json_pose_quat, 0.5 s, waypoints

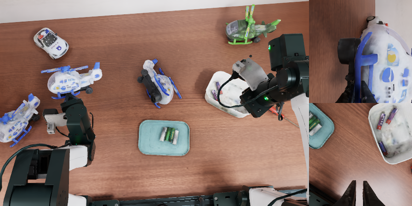R 264 -224 253, 16 17 -97, 56 -83 -5, 6. L 370 305 87, 83 41 -37, 41 -2 91, 5. Camera 54 33 900, 32 -2 -95, -6 -100 0
{"right": {"position": [0.264, -0.224, 0.253], "rotation": [0.057, -0.950, -0.290, -0.101], "gripper": 0.006}, "left": {"position": [0.370, 0.305, 0.087], "rotation": [0.246, 0.506, 0.654, 0.506], "gripper": 0.005}}

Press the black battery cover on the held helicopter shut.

{"left": {"position": [0.372, 0.312, 0.064], "rotation": [0.260, 0.462, 0.690, 0.492], "gripper": 0.000}}
